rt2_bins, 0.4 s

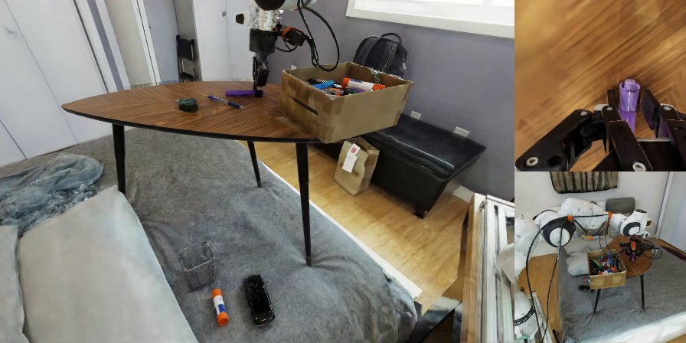R 744 -76 13, 5 5 -100, -70 71 0, 24. Camera 304 542 279, 46 -65 -60, -81 -59 2

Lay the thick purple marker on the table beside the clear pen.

0 127 128 137 127 128 127 155
